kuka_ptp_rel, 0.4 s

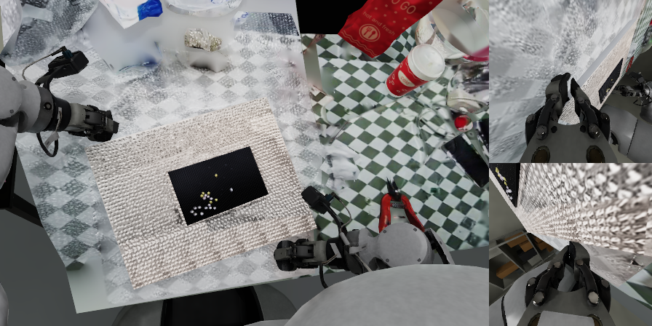R joints -115 -76 80 -115 -38 12 68, 163 -56 14, 6 68 -73, -13 -72 -68, 0. L joints 57 -57 -65 -53 9 -24 -69, 429 261 18, 12 -68 -73, -13 -74 66, 0. Camera 146 207 739, 27 -27 -93, -8 -96 26

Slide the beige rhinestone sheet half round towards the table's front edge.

R: PTP_REL {A1 9.59, A2 1.62, A3 -0.11, A4 4.81, A5 1.67, A6 3.62, A7 3.20}
L: PTP_REL {A1 1.81, A2 3.77, A3 1.51, A4 -2.05, A5 -3.03, A6 0.29, A7 -1.00}
